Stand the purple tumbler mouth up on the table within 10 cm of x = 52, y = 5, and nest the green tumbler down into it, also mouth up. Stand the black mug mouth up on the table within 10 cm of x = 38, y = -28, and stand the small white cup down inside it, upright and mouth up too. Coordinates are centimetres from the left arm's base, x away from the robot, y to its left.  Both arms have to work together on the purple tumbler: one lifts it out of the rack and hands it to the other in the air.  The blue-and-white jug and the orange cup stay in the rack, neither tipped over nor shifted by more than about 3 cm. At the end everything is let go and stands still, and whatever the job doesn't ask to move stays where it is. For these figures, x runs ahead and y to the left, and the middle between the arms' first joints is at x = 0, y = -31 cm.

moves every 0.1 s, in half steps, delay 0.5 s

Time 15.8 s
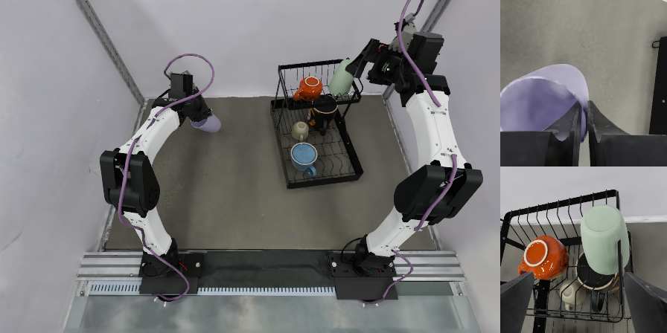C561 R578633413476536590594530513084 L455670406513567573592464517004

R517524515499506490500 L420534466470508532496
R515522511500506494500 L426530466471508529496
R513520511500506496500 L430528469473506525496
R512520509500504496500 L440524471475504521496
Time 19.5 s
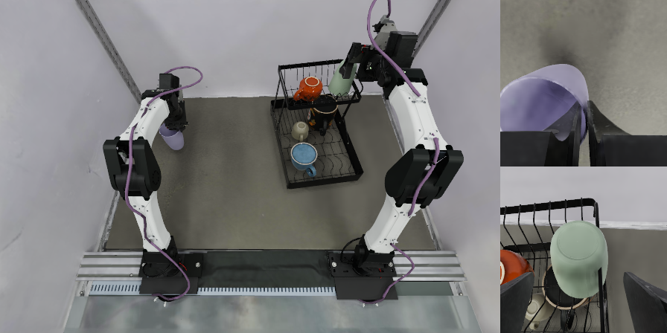C561 R579643427486542590599514508084 L428688401486586550599508513004

R494510508498500498500 L500514494498498500520
R494510508 L500502496500498500519
R494510508 L498488500
R494510508498498498461 L498468498
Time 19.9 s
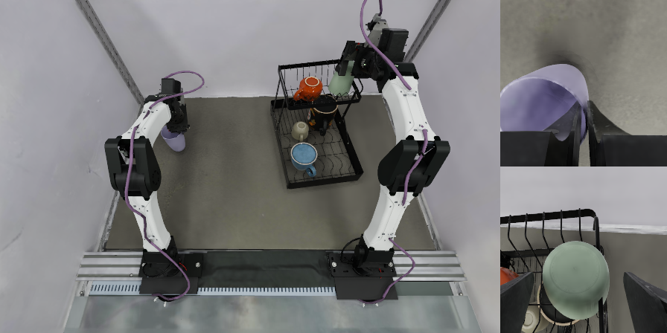C561 R578646431486544589599514508084 L428690401486585551599508513004

R494510508498498498461 L500448498
R495506510498498498471 L510424497506496496509
R501504510498500498487 L520416493510494492509
R501504510498500498487 L517434485506494492507
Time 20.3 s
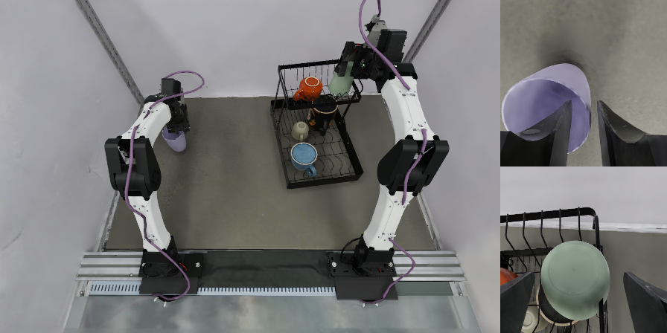C561 R578646431487545589599514508084 L428690401486585551599508513024

R501490510502500498487 L541438482513490481500
R503474510 L565434485525488473500
R500444506510500499490 L583428484532486466500
R498414500516500499490 L589428485536486460500
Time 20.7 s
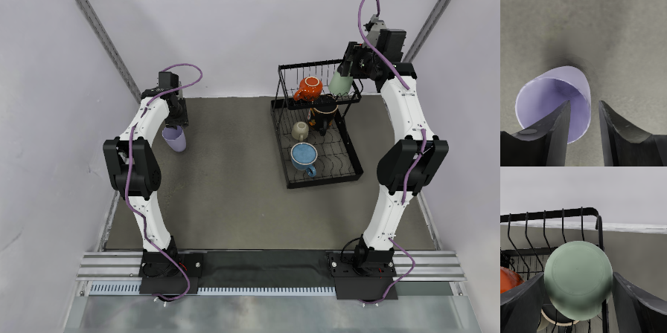C561 R578646431486545588599514509060 L428682403486583553599507514032

R498398498524500499490 L578434496534488462500
R490378491530500500490 L574438498534488460506
R481382485530500502490 L574442496532488458506
R479380481530502504490 L570446490528490461500
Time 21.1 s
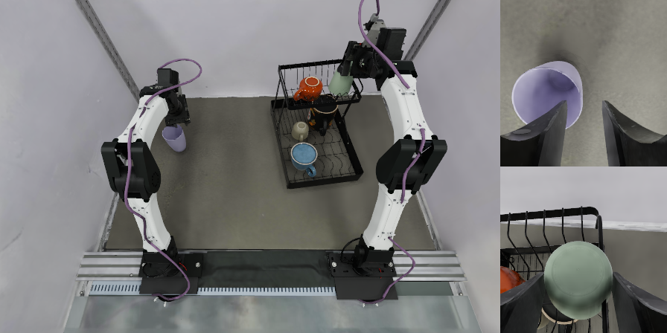C561 R578646431486547587599514509060 L433678401489582557598500519033

R462368466529500513490 L572438488530492460500
R450364454527500521490 L572434488530492458500
R441372447521500527490 L569436484528494459500
R421386438514496537490 L569434480528496457500
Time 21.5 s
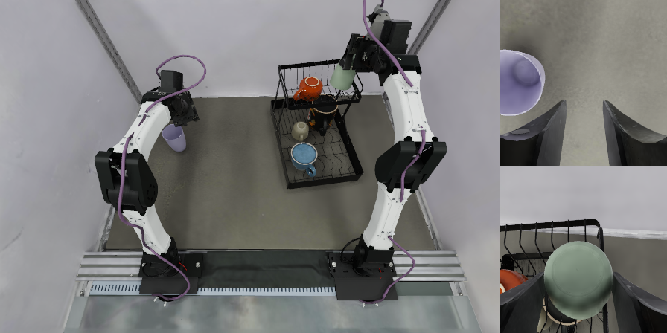C561 R578639431486543589599513509060 L443672400497575567596482524038

R408406431506494542490 L569436478528496457500
R416428430500496544490 L567438475526498457500
R424448428494496546490 L569434472526498455506
R426462426490496547490 L570432468526500453506
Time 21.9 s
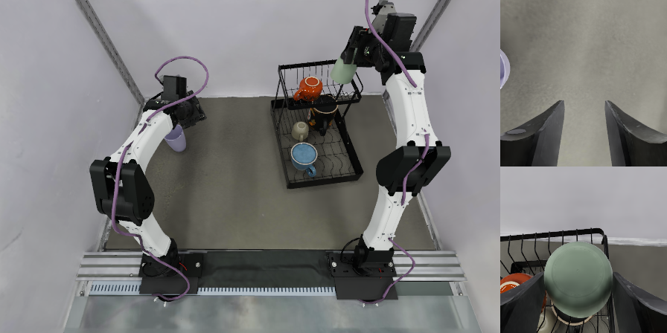C561 R575628428488535593599515507060 L451667398506567574590465525038

R430466429490496545490 L564434469524500455500
R426472428490496547490 L564434463522502453500
R426476424490496547490 L564432459522504451500
R432478429492496544490 L558438459520504453500
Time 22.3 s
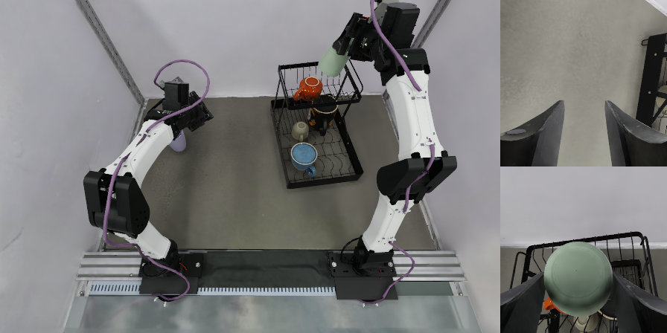C561 R562616420480530593594532510060 L459662394514559580582448523039

R435474433494496546490 L558436453520506453500
R435474435496498548490 L559434449520508451500
R443478441496498544490 L554440451518508455500
R441486439494496546490 L551438445518512453505
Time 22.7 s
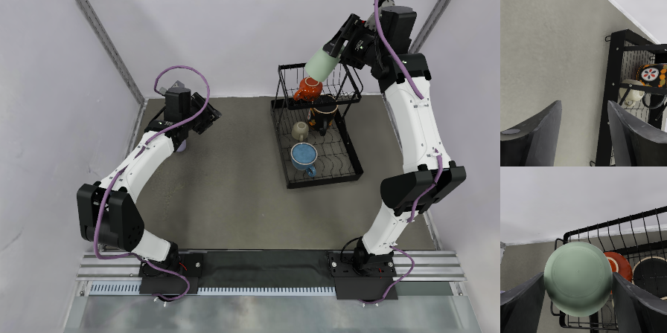C561 R551616408473533590585552506060 L468656388525548584569431519044

R443490439494498548490 L549436441518512451505
R449494445496498544490 L543444444514512453500
R447502443494496544490 L545442436514514453500
R449502443494496546490 L543440434514516451500
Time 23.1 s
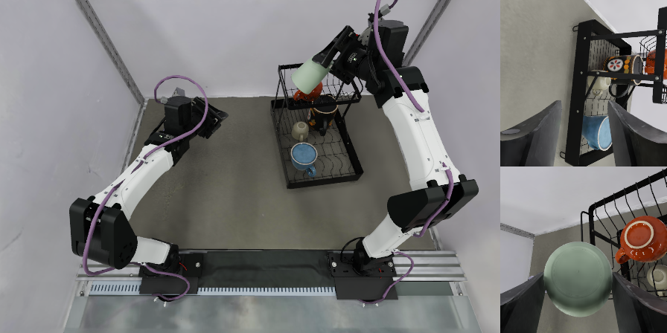C561 R543617399467535588576565503060 L474651382533539586557419514044

R453506446494498544490 L539448434512516455500
R455516446492496544490 L537448430510518455500
R455518448492496544490 L534448428510518455500
R460522452492498544490 L532452428510520455500
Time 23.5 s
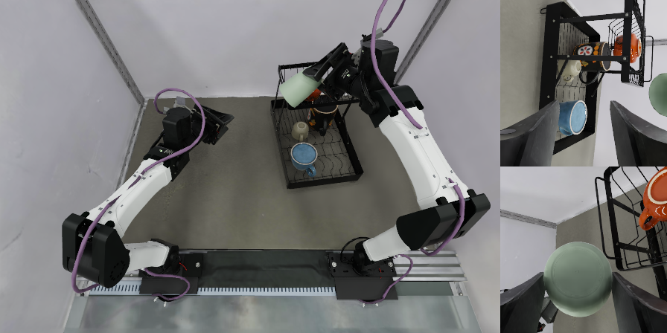C561 R535622389461535585562579496060 L479646374543526587539408508048

R462530452492496542490 L533456432508518460506
R464528456492496542490 L531458442508518464506
R468524462494496538490 L530464450506516468500
R472514467498498534490 L524470457507514474500
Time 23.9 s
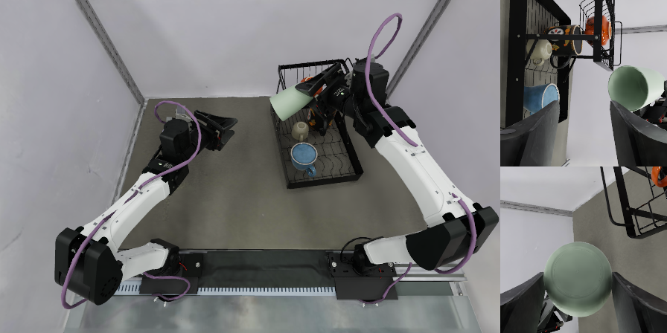C561 R530628381455535582549586490060 L483642367550517585524403505048

R475504475500498530490 L522476469505510480500
R479498481501498526490 L523480479505508486500
R483494487501498522490 L521484485505506490500
R487496489503496518490 L518490491504504492500
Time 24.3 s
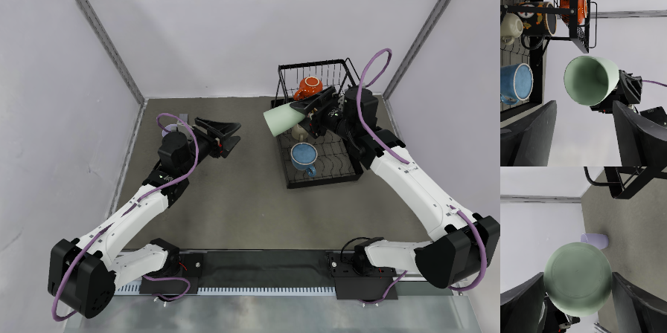C561 R526639374450536579536592481060 L487638359557507582509400502053

R487496489503496516490 L514496497502502494500
R487496489503496514490 L512498499
R487494487503496514490 L512496499
R487494487503496514490 L512492499
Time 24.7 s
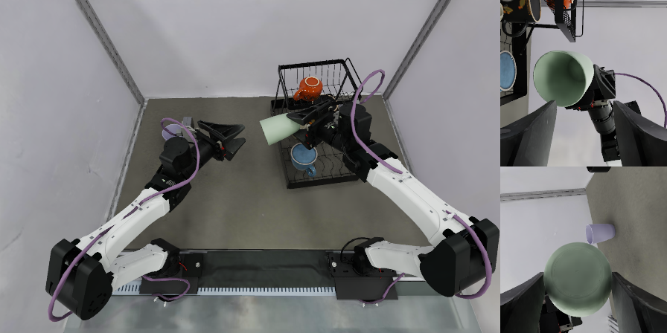C561 R524643371448534578527594477060 L490636356561502579502400501053

R487494487503496512490 L512488497
R490490491503494510490 L508488498504500496500
R490486493504494508490 L504484498504500494500
R492484494504496508490 L502484498504500494500
